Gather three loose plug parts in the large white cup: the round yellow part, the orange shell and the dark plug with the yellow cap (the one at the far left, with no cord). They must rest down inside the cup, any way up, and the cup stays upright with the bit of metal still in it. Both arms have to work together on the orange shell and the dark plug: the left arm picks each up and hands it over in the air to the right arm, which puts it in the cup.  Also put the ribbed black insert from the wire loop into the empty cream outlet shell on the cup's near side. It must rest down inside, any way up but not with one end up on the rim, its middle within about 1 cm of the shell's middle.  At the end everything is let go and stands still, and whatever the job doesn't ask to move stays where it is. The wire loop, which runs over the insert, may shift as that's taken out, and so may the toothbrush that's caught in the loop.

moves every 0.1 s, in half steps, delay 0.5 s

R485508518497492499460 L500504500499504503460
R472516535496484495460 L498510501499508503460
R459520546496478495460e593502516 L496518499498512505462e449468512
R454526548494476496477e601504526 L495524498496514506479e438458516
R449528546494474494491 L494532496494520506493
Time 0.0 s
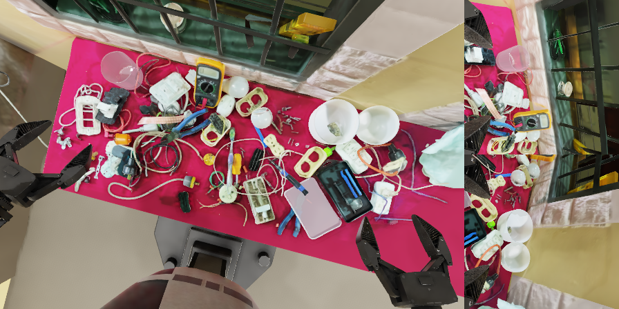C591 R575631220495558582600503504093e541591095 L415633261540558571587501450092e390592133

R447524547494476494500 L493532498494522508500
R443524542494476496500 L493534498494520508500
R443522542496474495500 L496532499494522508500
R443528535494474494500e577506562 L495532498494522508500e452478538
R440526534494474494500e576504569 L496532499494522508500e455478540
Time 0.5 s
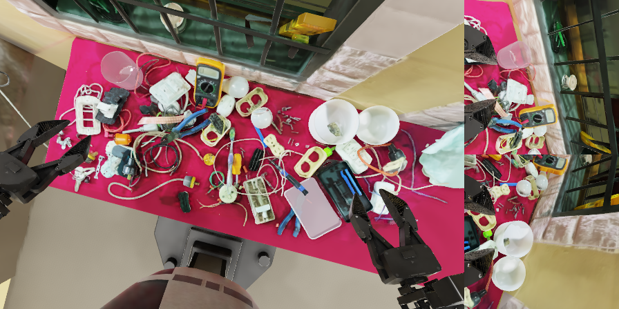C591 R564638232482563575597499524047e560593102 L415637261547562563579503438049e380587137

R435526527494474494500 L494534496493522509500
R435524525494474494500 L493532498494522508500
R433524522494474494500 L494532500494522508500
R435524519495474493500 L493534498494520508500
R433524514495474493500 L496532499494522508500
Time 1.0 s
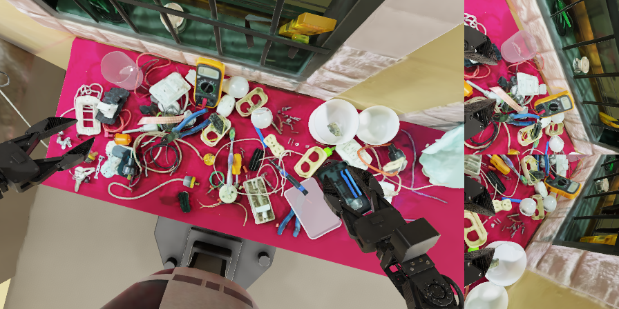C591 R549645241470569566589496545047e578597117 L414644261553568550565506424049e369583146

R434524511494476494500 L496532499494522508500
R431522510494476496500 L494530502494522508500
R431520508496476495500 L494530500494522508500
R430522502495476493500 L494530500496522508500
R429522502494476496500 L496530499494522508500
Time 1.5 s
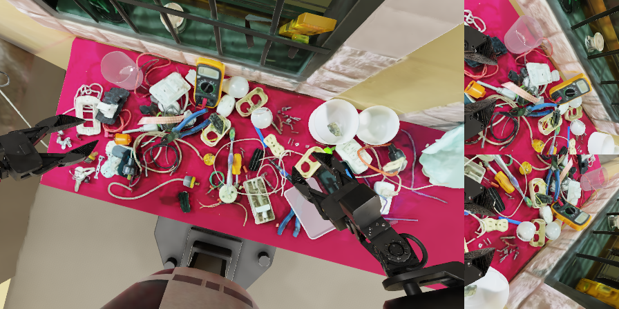C591 R532652245460575553576495564047e588599136 L413652261557574536548506412049e361580157

R429520502494476496500 L494532500494520508500
R430522502495476493500 L494530502496522508500
R429520502495476493500 L494532500494522508500
R430522500494476496500 L494530500495522510500
R430522502494476496500 L494530500495522510500
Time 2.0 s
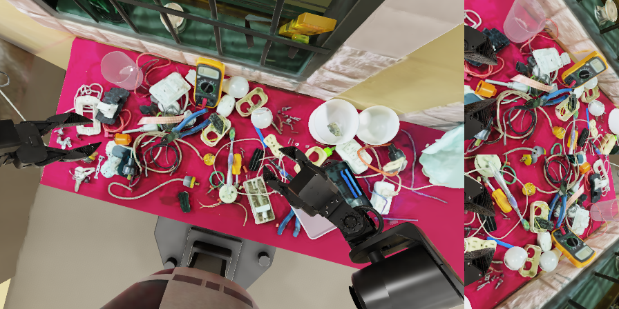C591 R515659245454579540561495579047e589604155 L412659261557579521529505404049e356577169

R437522501494476494500 L494528500496520508500
R460512502497486497500 L496518501498512505500
R469510503499488496500 L496514499497508503500
R467514501498488494500 L497512499497508503500
R462512501497488497500 L496512501499508503500
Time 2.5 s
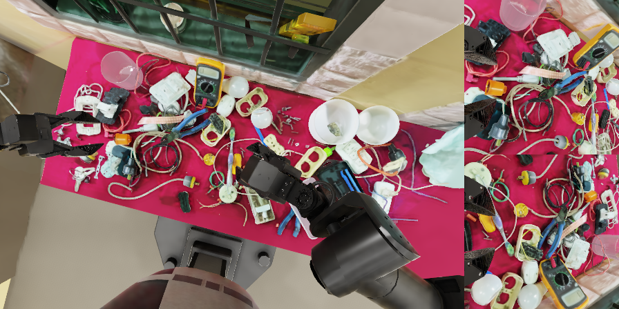C591 R497665245451583525543498590047e584607172 L411667261554584507509503400049e353575180

R470510500497490499500 L498508501499508503500
R480508503499492498500 L496508499
R484506502499494498500 L498506501
R485506501499494498500 L498504501501502502500
R487504500 L498502501
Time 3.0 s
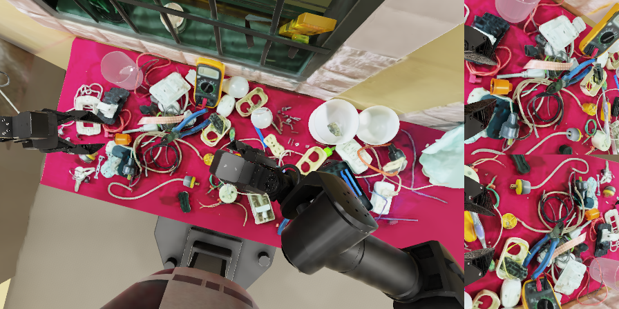C591 R488668245451585518533499594047e580608183 L411670261552585502502501400049e352573187

R489504500499496498500 L498502501500502500500
R489504500e497492520 L498504501498502501500
R490504501499496498500e499490520 L498504501
R491502503 L500502500500502500500
R494500502
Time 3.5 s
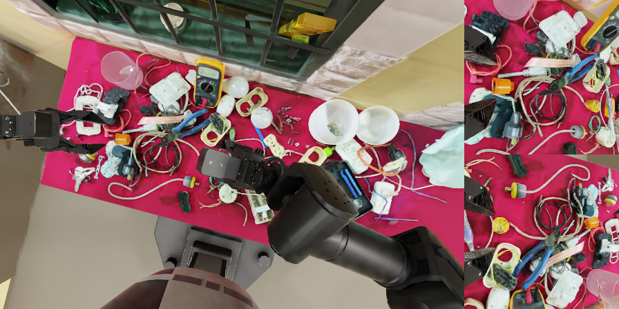C591 R484669245451586514528500596047e577608189 L410671261551586500499501400049e352573189

hold
hold
hold
R497516497 L505516496
R494532494 L508532493
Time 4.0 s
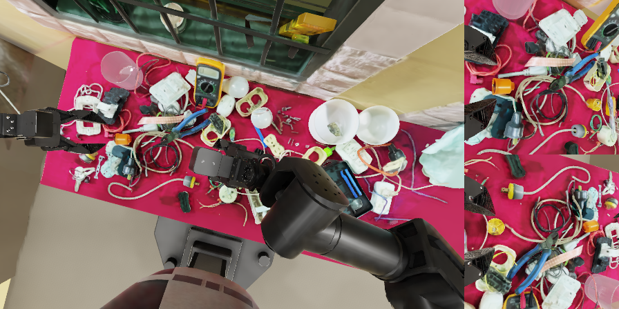C591 R482670245452587513526500597047e576607191 L410671261551586499498500400049e352573190

R491548486 L512544485
R489554487 L514548485
R488554490 L515550488
R487552494 L514550493
R489544498 L513542493
R489538498 L511534496
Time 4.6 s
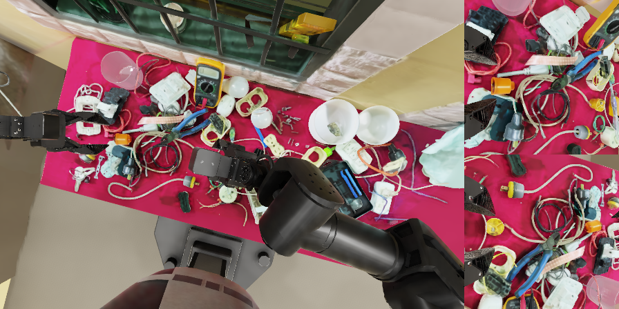C591 R481677244452587513526499597047e574608190 L412678260551586500498501400049e352573193

R493520498498498501460 L506518500500500500460
R497508497498498501460 L504506501500498500460
R500502500500500500463 L502502499500500500461
R500500500500500500471 L501502497500500500470
R500500500500500500471 L501502497500500500470
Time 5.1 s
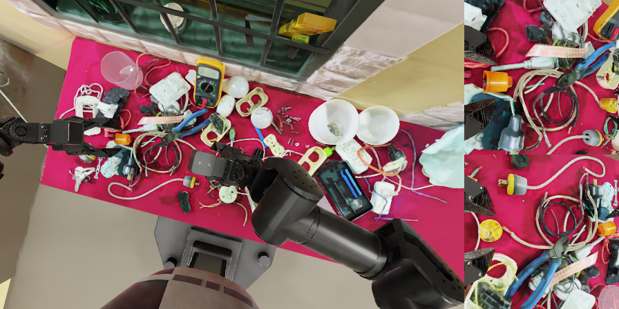C591 R478687244452587513526500597047e572611189 L415688258551586499498500400049e353575198

R500500500500500500471 L499502498500500500470
R494498502 L499478498
R489498504 L499454498499500498490
R487474505 L505418502501502485490
R489450504 L508396504501500474490
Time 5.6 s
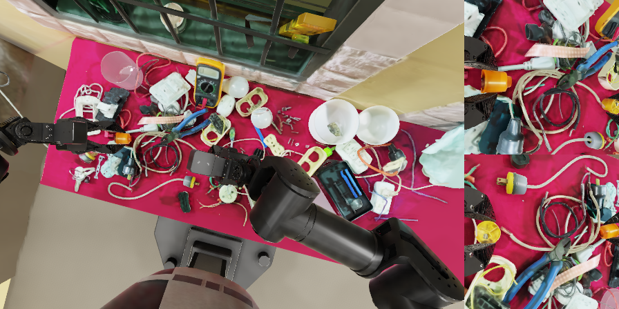C591 R478688243451587512525500597030e571611189 L415688259551586499498501400031e353575198

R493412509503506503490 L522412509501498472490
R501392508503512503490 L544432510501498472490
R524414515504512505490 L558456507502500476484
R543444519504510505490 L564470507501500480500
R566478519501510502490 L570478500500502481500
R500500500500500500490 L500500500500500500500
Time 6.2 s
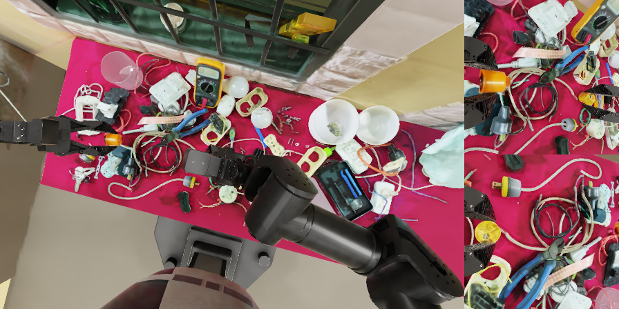C591 R477676244453587513528501596030e572610190 L419669257565576498498499400008e352573192

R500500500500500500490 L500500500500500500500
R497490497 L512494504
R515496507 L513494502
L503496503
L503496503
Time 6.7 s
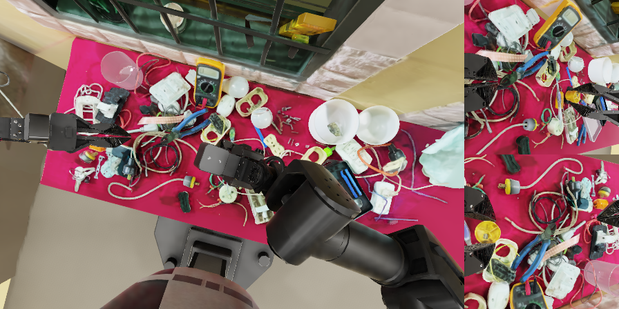C591 R483667247452586517534500594030e575609188 L429664258573568498498499400000e352575191

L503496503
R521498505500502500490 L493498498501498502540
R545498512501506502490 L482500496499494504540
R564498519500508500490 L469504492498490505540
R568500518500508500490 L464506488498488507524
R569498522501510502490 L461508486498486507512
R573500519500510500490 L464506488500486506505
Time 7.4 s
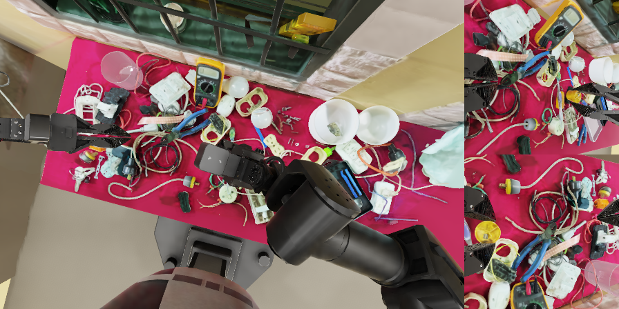C591 R485666247451586518534500594030e577608187 L430664258574567499499500400007e352575190

R573500521500510500490 L460506489501486508500
R571500521500508500490 L461506486498488507500
R573500521500510500490 L461506486498488507500
R573500521500510500490 L459506487499486509500
R573500519500510500490 L460506489499486509500
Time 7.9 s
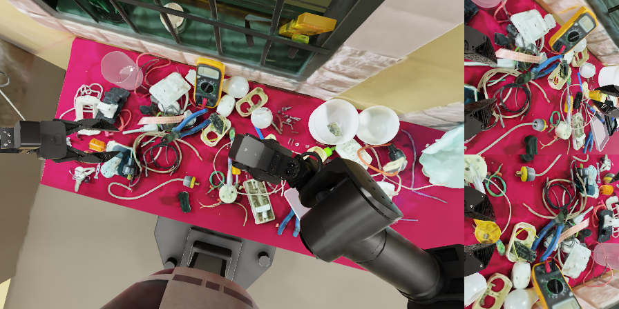C591 R502666252452585522541500591030e586603181 L421666255570571505510498400049e352574181

R573500521500510500490 L462506488498488507500
R571500519500508500490 L460506489498488507500
R573500521500510500490 L459506487499486509500
R573498519500510500490 L459506487499486509500
R573498519500510500490 L461506486498486507500
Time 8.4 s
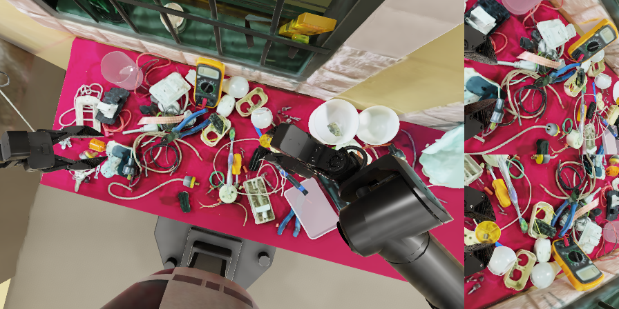C591 R519665257453584526548500588030e593597174 L411667252563576512521498402050e353573171

R573500521501510502490 L459506487498486507500
R573500521501508502490 L459506487499488509500
R574500518500510500490 L459506487499488509500
R570498517500510500490e503496490 L462504488498488507500
R545500512e500502494 L476502492499492504500
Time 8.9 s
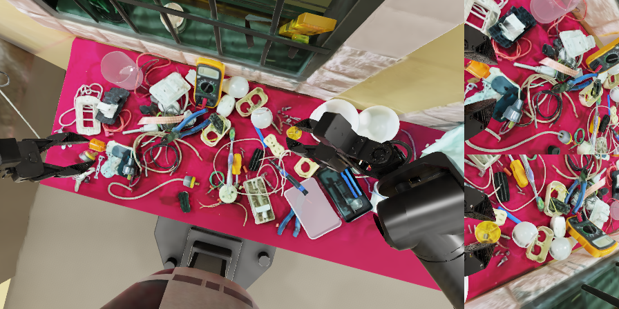C591 R537664262454584530554500584030e598592169 L401669249556581518533498406050e355571164

R538500510500506500490 L481502494499494504500
R536500511 L479504495499494504500
R540500511500506500490 L479504495499494504500
R534498511 L481502494499494504500
R527496510 L485502495
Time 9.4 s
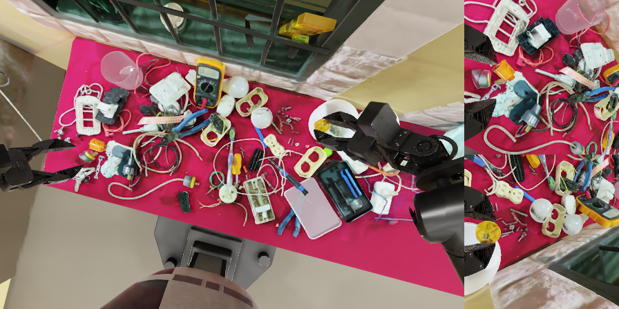C591 R553664266456583533560500580030e601589166 L392671246550584522542499409050e357569158

R522498507 L490500497501498502500
R520498508500504500490 L491500499
R517498505 L491500499499498503500
R515498505 L491500499
R514498503 L493500498501498502500
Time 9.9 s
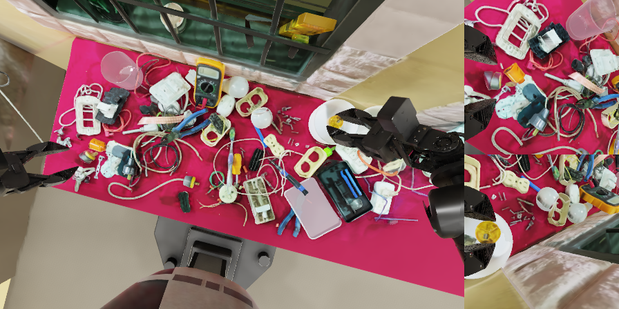C591 R560664268456583534562501579030e601588166 L388672244546585524547500411050e358568156

R515498505 L496500499
R513498506 L495500498
R510498505 L496500499
R505498502 L496500499
L496500499
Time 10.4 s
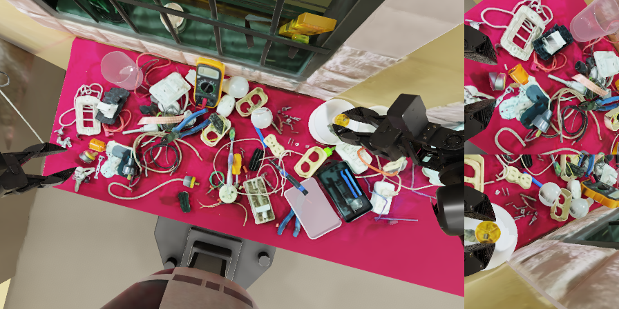C591 R563664269456583535563501578030e601588166 L386672244545586525548500412050e358568155

hold
hold
hold
hold
hold
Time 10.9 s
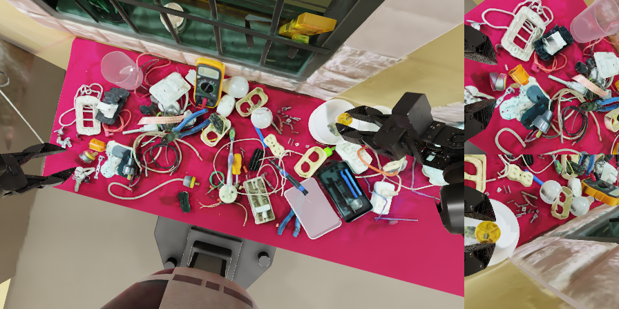C591 R565664270456583535563501578030e601588166 L386672244544586525548501412050e358569155

hold
R494520502 L503516501500496500500
R491538505 L505532502498494501500
R483554506 L511544500497494499500
R483560506 L514548503499494498500
R481562507 L515550505
R481560507 L517548507
R481552507 L515540507
R486544507 L515534505
R491524505500502500514 L508518504500500500460
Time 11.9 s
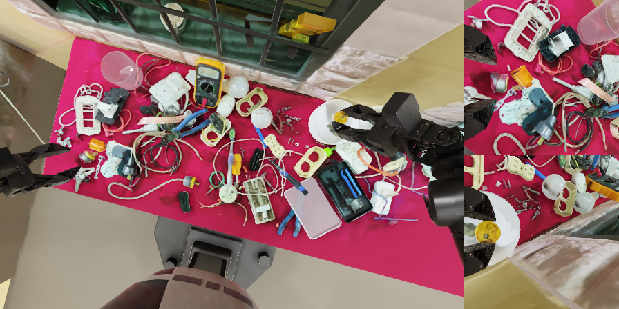C591 R563674272456583535563500578030e598592169 L387681244543586527553500415050e358572158

R496506501500502500509 L505506502500500500460
R496500501500500500507 L503500503500500500460
L503500501500500500465
L503500501500500500465
L503500501500500500465
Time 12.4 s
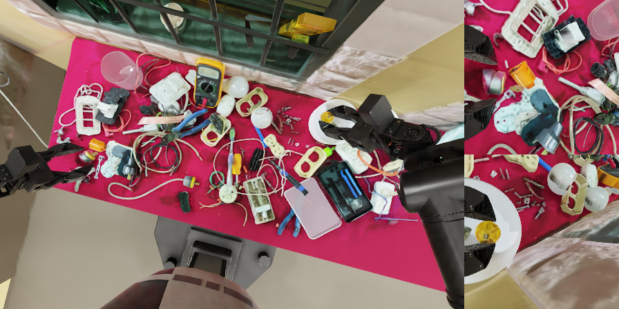C591 R560684274457583535563500577030e594597172 L389689245543586527553500415041e358577161

hold
R501490497 L503476501
R506480494 L502452499501502497490
R510470492 L503432503503506490490
R510470492 L501426502503506486490
R508468493 L499426504505506485490
R511458490498508505500 L523438505507508483490
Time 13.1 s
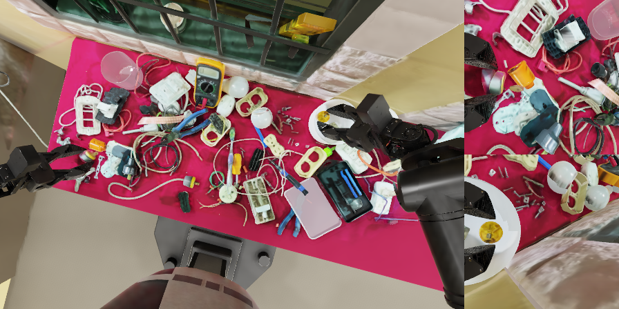C591 R559684274457583535563500577037e594597171 L390687245543587526553499415036e358576160

R514446486494516508500e512488474 L545448507508510480490
R515440488494520506500e510490475 L562468507506508481490
R507440489494520508500 L565484511505508483490
R492448490496518508519 L573490508505508483490
R483458489496516508519 L573490508505508483490
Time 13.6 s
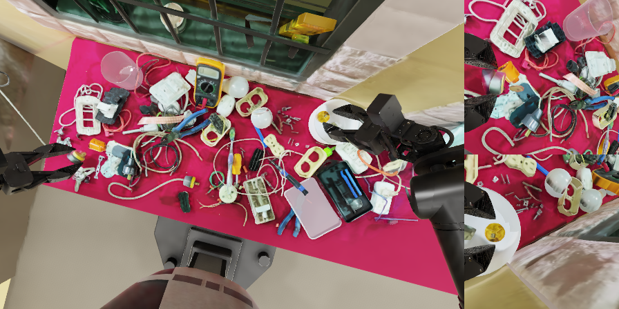C591 R562675271456583535565503576037e597594169 L392670246555579526547496412036e358572157

R471468489496514508514 L575490507505508483490
R468476494498514505505 L575490509505508483490
R460478495498512505500 L575490507505508483490
R461480493496510506500 L573490508505508483490
R462478495496510508500 L573490508505508483490
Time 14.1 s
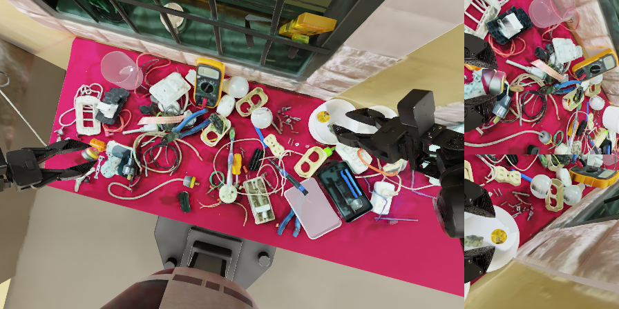C591 R562662268457582538577512563051e599592165 L409666248568569525540493409036e359575158

R464478494498512507500 L573492508505508483490
R462478495498512505500 L570492507503508484490
R462480495498512505500 L570492507503508484490
R461478497498512507500 L571490509505508485490
R462478495496512508500e468530511 L571492509505508483490
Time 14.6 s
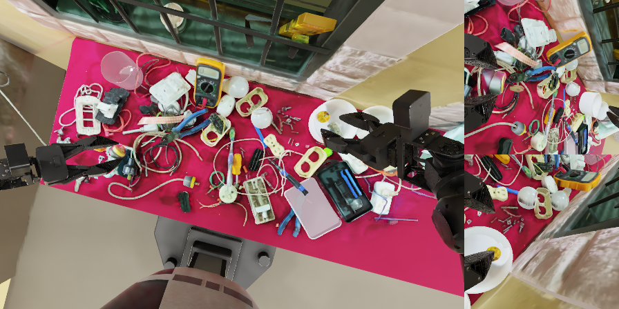C591 R554657266458582539583518552055e595597165 L428663250579558522533492406036e360582162

R463478496498512507500e475522513 L571492509505508483490
R469478496498512505500 L570492507503508484490
R466480495496512508500 L572490506505508483490
R469480496496514508500 L571492509505508483490
R469480496496514506500e496504506 L571492509503508484490
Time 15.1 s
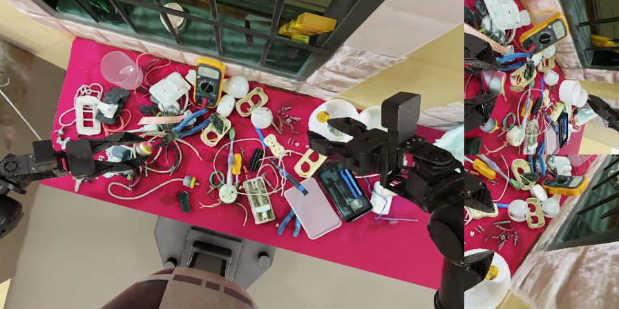C591 R543653263458581541588524542055e588606167 L446661252587545518525491404036e362590169

R466482495496512506500e508492499 L571490509505508483490
R467486491495512504500 L573490508505508483490
R468486488493512505500 L572492506505506483490
R464484488494510506500e524478491 L571490509505506483490
R466482487496510506500e524478491 L570492507503508484490
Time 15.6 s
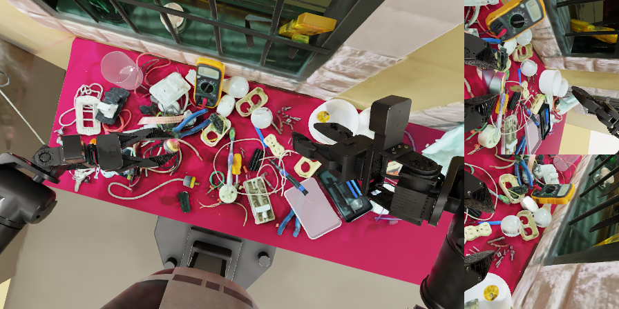C591 R535647262459580544591530530055e584608169 L463660254594532513517491402036e368601175

R462476484495512504500 L571486509505508483490
R454470485494516506500 L571480509505508483490
R451466481492516507500 L568470507505508483490
R451464481493516509500 L565462509504508482490
R461474486496510508500 L558458507505508483490
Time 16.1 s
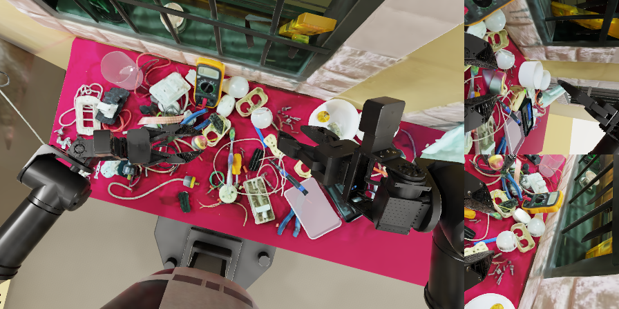C591 R526641260461580546592536516055e586607168 L483657256598517507508494401036e380613181

R473484490497506503500 L547462507503506486490
R483490493497504503500e512488504 L538466505504504488490
R483490495499502503500e518482502 L531474504503504490490
R494494494500502500500 L524478502502504493490
R492494494498502501500 L520482501502502493490
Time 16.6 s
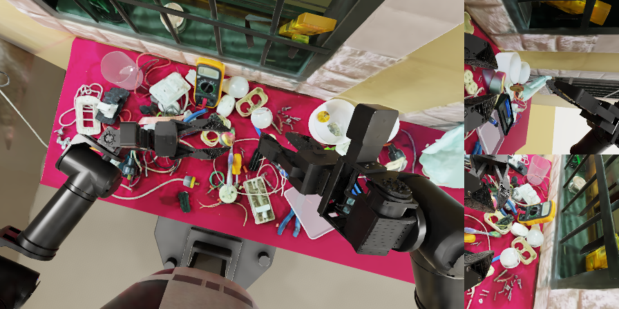C591 R516633258462580547591542502055e586607168 L498651257600504501501496400036e390620186

R494496496 L515484501500502494490
R493496498e514484503 L513488500
R493496498501502502500e520480501 L511490502501502497490
R497498497 L511490500
R494498496 L509490501501500496490
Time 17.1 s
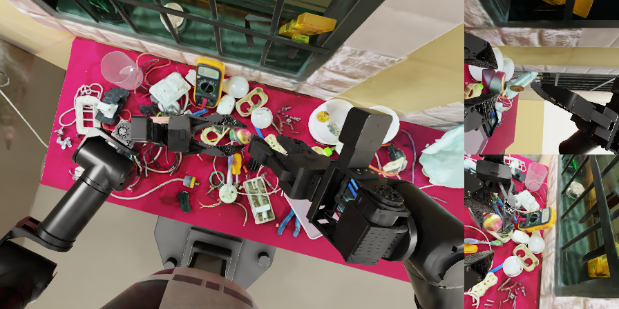C591 R513631256463580547590543498055e587605169 L506644258600496497497499400036e396622190

R497498499 L509492501
R497496499498502501500 L511492500501502496490
Re512486504 L506492500
Re511486502 L503496501
hold
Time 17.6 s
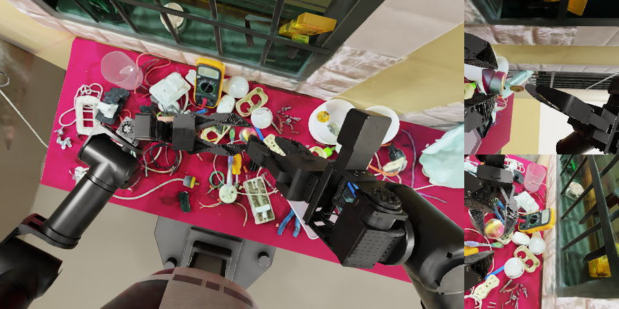C591 R512630256463580547590544497055e589603169 L508642258600494497496499400036e398623191

hold
hold
hold
hold
hold
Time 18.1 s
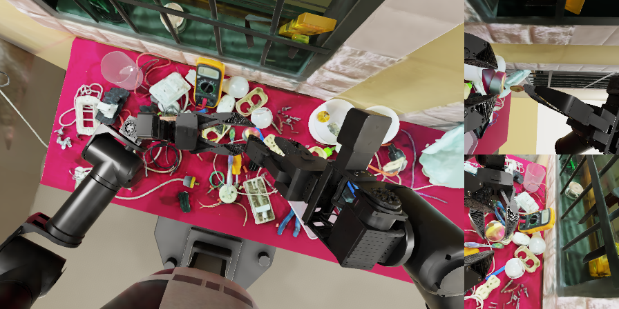C591 R512630256463580547590544496055e590603170 L509642258600493496496499400036e399624191

hold
R493516505
R486530509
R483536506
R485532505
R489526504
R491522503
R494514502
R494512500e503496501
R494512502e503496503
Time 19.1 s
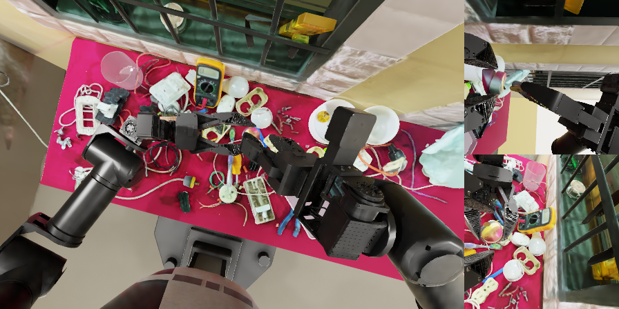C591 R509635258463580547590544496055e588605170 L509641258600492496496499400036e399624191

R499512503
R499510504
R497510503
R494510502
R496508501500500500460
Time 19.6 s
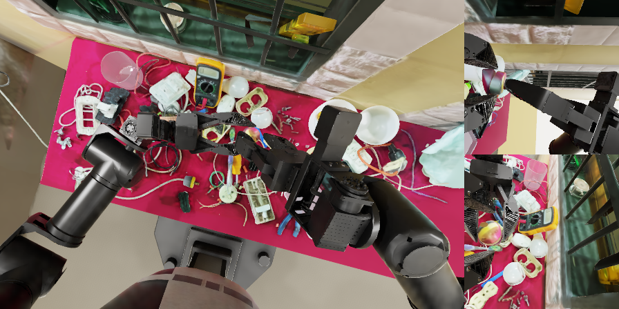C591 R507639258462580547589545496055e586606170 L509641258600492496496499400036e399624191

R498506501500500500460
R500504500500500500460
R497502499500500500462
R497502499500500500462
R499502498500500500462
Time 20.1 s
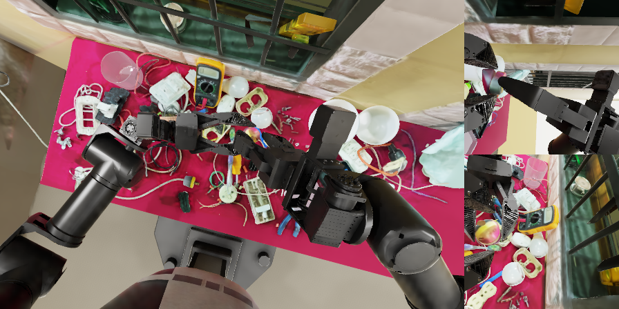C591 R506640259463580547590544496047e586606171 L509641258600492496496499400036e399624191

hold
hold
L500498500500500500519
L500498500500500500519
L500498500500500500516
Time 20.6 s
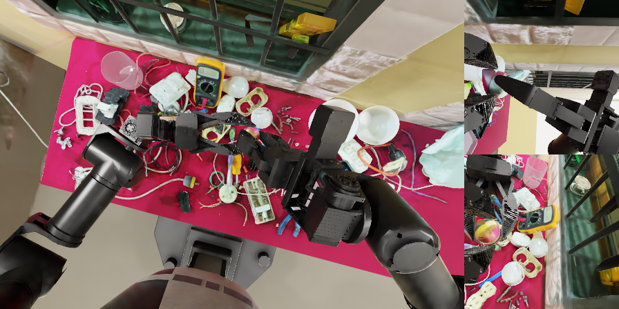C591 R506641259463580548590544496038e586606170 L509641258600492496496499400036e399624191

L500502500501500502507
hold
hold
hold
hold
R524500502498506494490 L477504500502500506500
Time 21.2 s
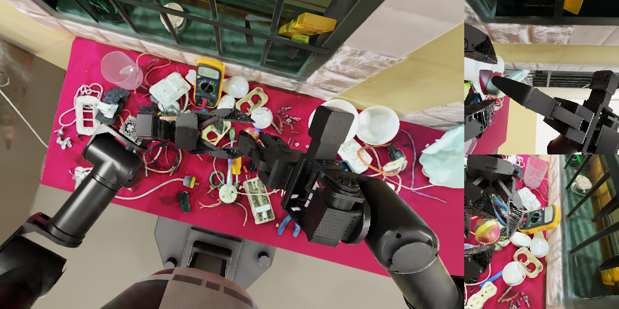C591 R506641259463580547590544496038e586606170 L509641258600492496496499400053e398623191

R549500501499512490490 L456506501502502512500
R565504504500516487490 L439508503504504516500
R570512505499518485490 L435506502504504516500
R570520507499518485490 L431510503504504516496
R567524510499518485490 L432512501504504518500
R568528512498518484490 L433514503504504518500
R566530512499518485490 L434514500504504518500
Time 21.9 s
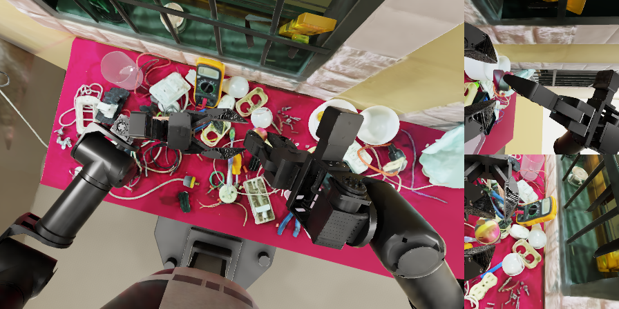C591 R514641259471582549591539489038e588605168 L502642258600500494494501400053e393621191

R566532512499518485490 L432516501504504518500
R568534512496518484490 L434516498504504518500
R568534512497518486490e506494500 L434518500502504518500
R565532511499518485490e506494500 L434520498502504516500
R565532511498518484490 L434520498504504518500
